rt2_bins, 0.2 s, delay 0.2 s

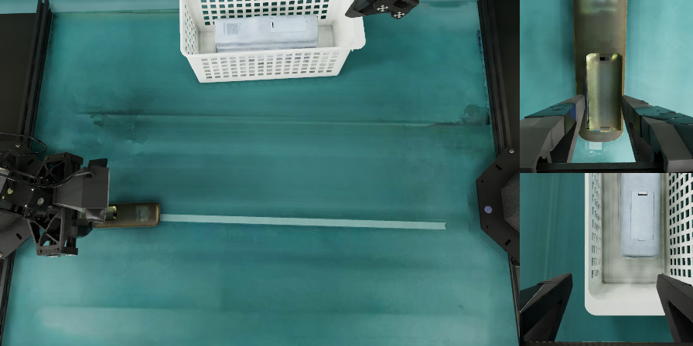R 265 -119 231, -4 52 -85, 100 6 -1, 56. L -28 282 46, 0 -29 -96, -100 -6 1, 23. Camera -164 3 809, 26 0 -96, 1 -100 0

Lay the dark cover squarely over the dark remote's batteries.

0 128 128 128 128 128 128 0 128 130 125 131 128 128 178
